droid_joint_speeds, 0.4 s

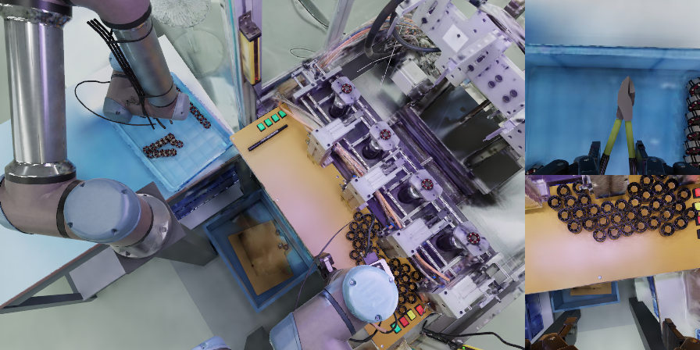R joints 90 -97 149 -142 -90 190, 289 -119 354, -1 0 -100, -17 -99 0, 88. L joints 138 -32 127 -186 -90 -230, 185 657 73, 0 0 -100, 99 15 0, 39. Camera 175 -14 1178, 16 23 -96, 83 -56 0

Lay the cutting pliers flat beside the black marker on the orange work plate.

[0.00, 0.00, 0.00, 0.00, 0.00, 0.00, 0.00, -0.59, -0.78, 0.56, 0.22, 0.00, 0.34, 1.00]
